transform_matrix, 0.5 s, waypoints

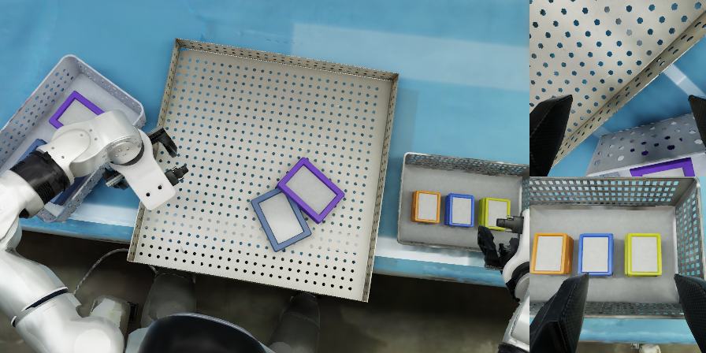R 306 -369 105, 60 11 -79, 16 -99 -2, 62. L 264 192 80, -3 -8 -100, -74 67 -3, 83. Camera 135 -35 966, 19 5 -98, 25 -97 0
right matrix: 0.780 0.161 0.605 0.306 0.116 -0.987 0.114 -0.369 0.615 -0.018 -0.788 0.105; gripper: 0.062
left matrix: -0.672 -0.740 -0.029 0.264 -0.736 0.672 -0.081 0.192 0.080 -0.033 -0.996 0.080; gripper: 0.083

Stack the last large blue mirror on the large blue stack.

right matrix: 0.774 0.161 0.612 0.294 0.104 -0.986 0.127 -0.357 0.625 -0.035 -0.780 0.120; gripper: 0.071
left matrix: -0.770 -0.636 -0.050 0.268 -0.629 0.771 -0.100 0.106 0.102 -0.046 -0.994 0.067; gripper: 0.084
